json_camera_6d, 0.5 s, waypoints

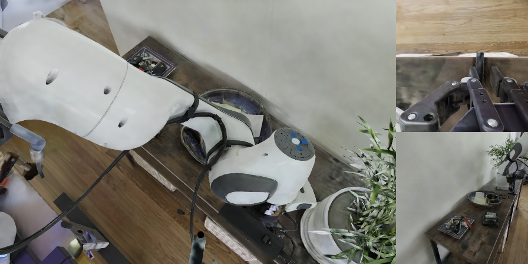R 145 252 662, -3 68 73, -74 -51 45, 21. Camera 728, 1 -45 -89
{"arm": {"position": [0.145, 0.252, 0.662], "rotation": [-0.676, 0.525, -0.516, -0.736, -0.507, 0.448], "gripper": 0.021}}

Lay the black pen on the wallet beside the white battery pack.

{"arm": {"position": [0.153, 0.252, 0.671], "rotation": [-0.670, 0.554, -0.495, -0.743, -0.498, 0.447], "gripper": 0.021}}
